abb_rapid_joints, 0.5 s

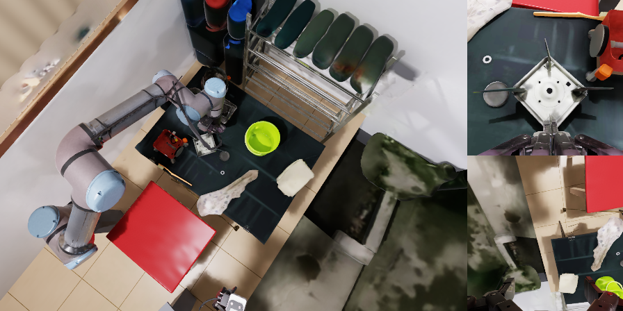R joints -72 -54 -113 -77 82 17, 376 -363 398, 45 -1 -89, 1 100 0, 88. L joints -88 -134 -65 -87 86 -15, 699 174 64, -25 -8 -96, -32 95 0, 3. Camera 508 -178 1299, 15 16 -98, 72 -69 0
T_ROB_R: MoveAbsJ [-72.5,-54.5,-112.9,-77.2,82.3,17.0], vmax, fine, tool0;
T_ROB_R: g_MoveTo 87.6;
T_ROB_L: MoveAbsJ [-88.1,-133.7,-64.6,-87.0,85.7,-15.2], vmax, fine, tool0;
T_ROB_L: g_MoveTo 3.2;

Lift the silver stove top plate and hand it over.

T_ROB_L: MoveAbsJ [-89.1,-131.7,-66.8,-85.2,84.8,-22.4], vmax, fine, tool0;
T_ROB_L: g_MoveTo 0.2;
